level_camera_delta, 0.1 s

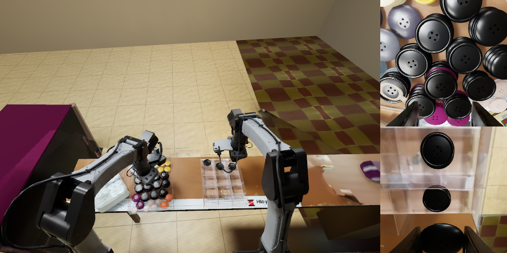R 206 727 446, 0 100 0, -4 0 100, 35. L -170 734 338, 2 100 1, 80 -1 -59, 42. Camera 815, 1 76 65, 100 -1 0

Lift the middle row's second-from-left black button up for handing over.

R505507495498501499497 L493507493497499502499
